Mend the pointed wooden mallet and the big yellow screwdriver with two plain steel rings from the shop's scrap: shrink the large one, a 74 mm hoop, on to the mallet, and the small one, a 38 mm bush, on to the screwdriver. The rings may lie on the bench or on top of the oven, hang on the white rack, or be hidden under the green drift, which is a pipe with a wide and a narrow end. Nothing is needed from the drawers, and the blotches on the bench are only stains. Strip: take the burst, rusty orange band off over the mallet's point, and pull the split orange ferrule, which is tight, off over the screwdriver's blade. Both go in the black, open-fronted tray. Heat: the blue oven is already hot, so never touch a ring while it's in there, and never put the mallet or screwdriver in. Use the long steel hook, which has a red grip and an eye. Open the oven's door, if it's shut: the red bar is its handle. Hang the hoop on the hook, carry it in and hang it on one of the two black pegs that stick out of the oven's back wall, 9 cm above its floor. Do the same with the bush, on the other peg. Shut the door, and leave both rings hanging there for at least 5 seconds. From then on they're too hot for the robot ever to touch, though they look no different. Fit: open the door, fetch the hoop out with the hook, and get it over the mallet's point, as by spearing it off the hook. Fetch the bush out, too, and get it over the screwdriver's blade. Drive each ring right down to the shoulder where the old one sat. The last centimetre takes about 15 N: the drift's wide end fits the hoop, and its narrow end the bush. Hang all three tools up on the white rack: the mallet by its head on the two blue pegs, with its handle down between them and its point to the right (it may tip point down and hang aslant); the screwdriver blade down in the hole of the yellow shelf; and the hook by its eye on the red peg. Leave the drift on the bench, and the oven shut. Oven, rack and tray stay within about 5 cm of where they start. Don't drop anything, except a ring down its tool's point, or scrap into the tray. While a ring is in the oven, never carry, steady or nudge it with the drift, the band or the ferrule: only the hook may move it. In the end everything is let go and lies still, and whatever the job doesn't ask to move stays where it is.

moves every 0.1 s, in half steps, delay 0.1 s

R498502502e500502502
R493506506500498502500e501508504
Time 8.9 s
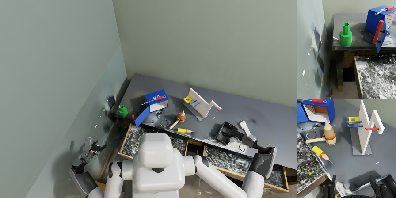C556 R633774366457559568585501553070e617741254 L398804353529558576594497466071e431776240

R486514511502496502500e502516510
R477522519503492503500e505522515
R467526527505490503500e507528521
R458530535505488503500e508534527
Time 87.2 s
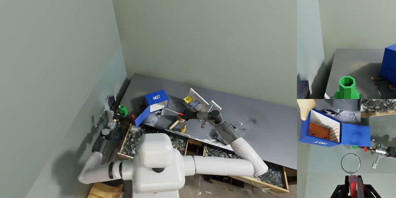C556 R549759391423551538456500410018e632723292 L428809428528525593596499472057e394772290

L499508496
L500504498
hold
hold
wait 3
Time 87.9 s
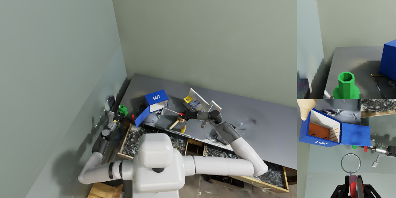C556 R549759391423551538456500410018e632723292 L428811427528526592596500471057e394773290

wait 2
L502504512500500500508
L507506523500500500508
L510506529500500500505
L510504529
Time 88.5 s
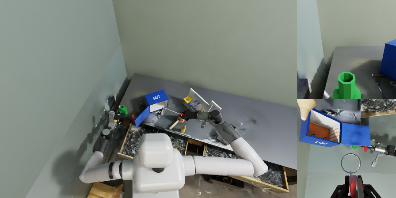C556 R549759391423551538456500410018e632723292 L429812430528526592596500471064e396774292

L508506529
L507504521
L507504521
L507504525
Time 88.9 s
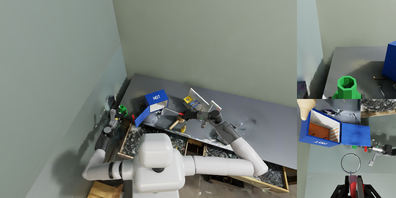C556 R549759391423551538456500410018e632723292 L430814434528526592596500471064e398776296

L507502521
L504500511500500500460
L501500504500500500460
L500500502500500500460
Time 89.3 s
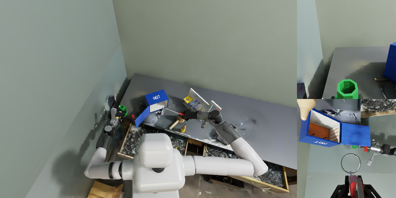C556 R549759391423551538456500410018e632723292 L431814437528526592596500471046e400778298

L500500500500500500461
L500500500500500500461
L500500500500500500461
L502458500
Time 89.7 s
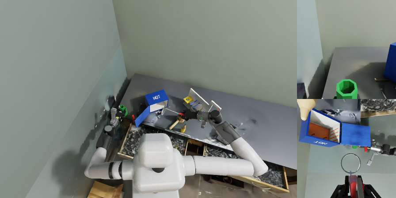C556 R549759391423551538456500410018e632723292 L431814437528526592596500471039e400777298

L502416502
L511388502504504501490
L518390500504506501490
L525390501502506502490
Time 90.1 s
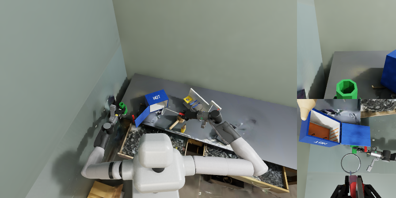C556 R549759391423551538456500410018e632723292 L433801437529527592595499470039e396774298

L525388501502506502490
L527384500504506499490
L525386501504506499490
L527388500504506501490
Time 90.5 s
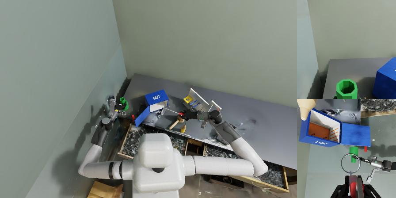C556 R549759391423551538456500410018e632723292 L438781437533528590594499466039e393769300

L527386500504506501490
L516426501504504501490
L505466503
L498494500
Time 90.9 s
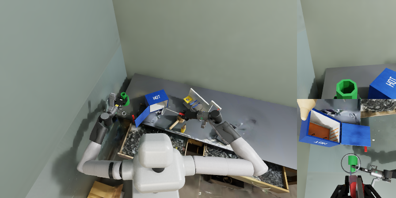C556 R549759391423551538456500410018e632723292 L442765437536526589593499463039e391766303

L500496500
L498496500
L498496500
L500496500
L500496500
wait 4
L503502505e505504505
L517510521501502496490e519518521
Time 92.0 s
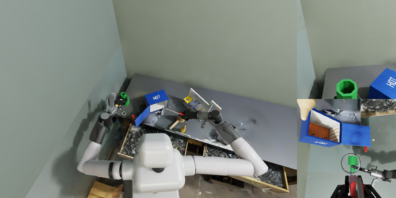C556 R549759391423551538456500410018e632723292 L442764437536526590593500463039e392767304

L544524542500506492490e538534543
L576534558498510490490e556542564
L613532568498514488490e575542582
L649528569498520490490e589534594
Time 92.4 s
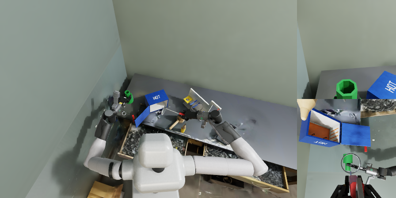C556 R549759391423551538456500410018e632723292 L452769446541525588591496459039e400772313

L683520561499526496490e601522599
L701508550500528500490e607508598
L703498533501530504490e603494589
L686492518504528507490e591484573
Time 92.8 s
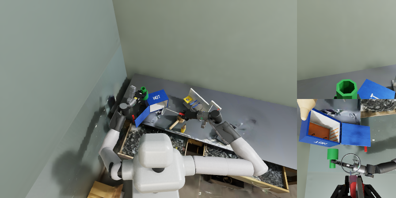C556 R549759391423551538456500410018e632723292 L487773457555525580583496444039e419776331

L648488505504522507490e573482554
L594490501501514504490e545486531
L539496500500506502490e519494514
L508504500
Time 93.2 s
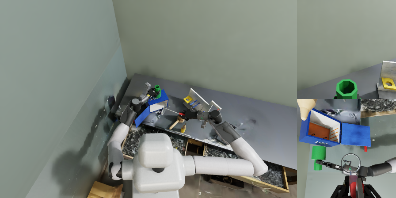C556 R549759391423551538456500410018e632723292 L512770459564525572575500434039e432773341

L504506499
L504504499
L503504497
L505504497
L504504499
L504502499
hold
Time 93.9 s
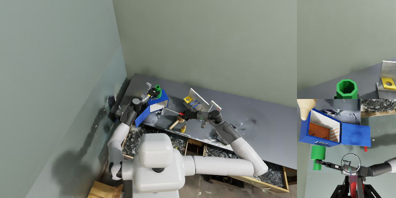C556 R549759391423551538456500410018e632723292 L513770459564526572574500433039e432773341

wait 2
L500514500
L500526500
L500534498
L500524498
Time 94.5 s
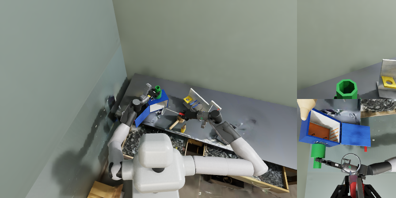C556 R549759391423551538456500410018e632723292 L513774459564525572575501433039e432774341

L500516500
L498512500
L500508500498500500525
L500504500498500500525
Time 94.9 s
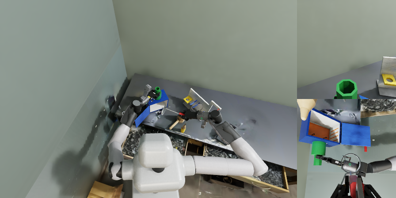C556 R549759391423551538456500410018e632723292 L513777459564526572574500433040e432775340

L500502500500500500522
L498500500500500500506
hold
hold
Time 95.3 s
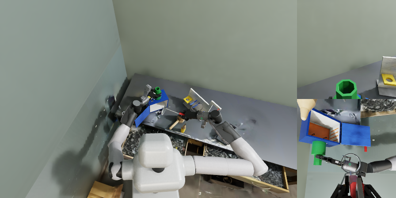C556 R549759391423551538456500410018e632723292 L513777459565526572574500433063e432775340

hold
L492490493
L485480487
L479466480
L477464476
L476460474502500500494
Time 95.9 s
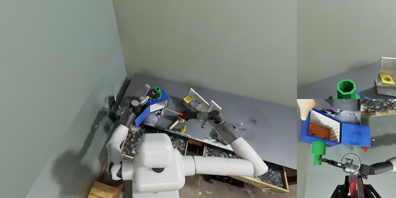C556 R549759391423551538456500410018e632723292 L510773456565527572574500433063e429775339

L476460474502500500494
L485476485
L495492495
hold
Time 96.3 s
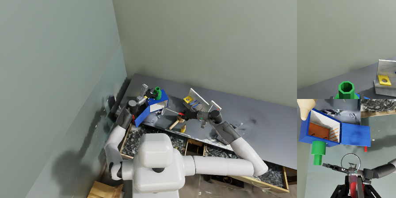C556 R549759391423551538456500410018e632723292 L506767452565526572574500433058e426775337

hold
hold
L494504501498500502500e500502498
L474520503497500507500e495502495
L448540507496500511500e487506488
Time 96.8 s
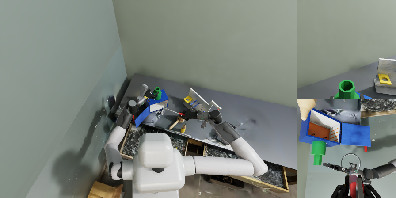C556 R549759391423551538456500410018e632723292 L506767452564527571574501433058e425775336

L416568510492498518500e482508481
L393588504487496523500e479510476
L372602496481496525500e473510471
L356614486475496526500e471510469
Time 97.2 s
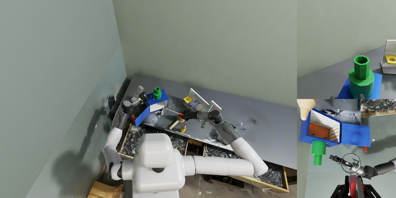C556 R549759391423551538456500410018e632723292 L489781452559541569573508433058e422777333

L341620474471492527500e471508467
L338618461467490525500e470508465
L341612446466490522500e473506467
L350598438467488517500e475504467
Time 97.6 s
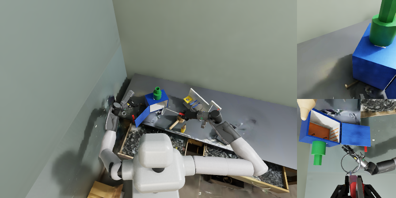C556 R549759391423551538456500410018e632723292 L457805445546565560575508434058e416778326

L366586434466488513500e478502472
L389566440471488510500e481500477
L417546454479490507500e486500483
L451528470486494503500e492500490
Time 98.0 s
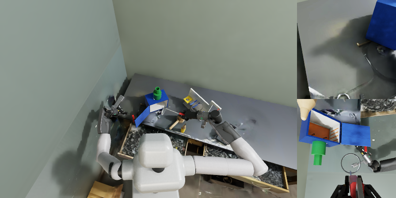C556 R549759391423551538456500410018e632723292 L432821433535581547579502439058e412779321

L481512488494498499500e497500497
L495504497
hold
hold
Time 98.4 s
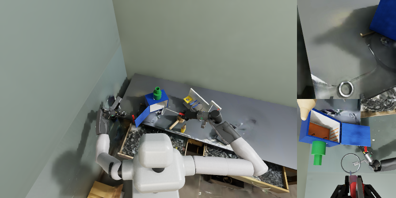C556 R549759391423551538456500410018e632723292 L428823430534583544580500440058e411779320

hold
L503510505
L508518510
L513524514
L514526516
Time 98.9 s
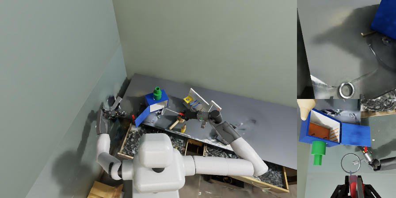C556 R549759391423551538456500410018e632723292 L428826432534583544580500440058e412779321

L513526514
L513524514e504496509
L513524514e504496511
L506520511
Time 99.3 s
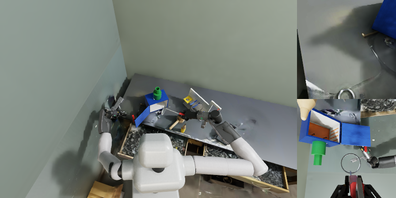C556 R549759391423551538456500410018e632723292 L431831434534583545580499440058e414779323

L505510505500500502460
L505502503500500500460
L502500502500500500460
L502500502500500500463
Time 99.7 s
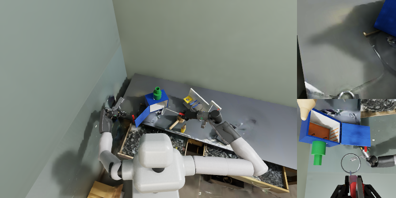C556 R549759391423551538456500410018e632723292 L431833435533583545580500440037e415779324

L504500499500500500463
L504500499500500500463
L502460500
L502422500
L497394507
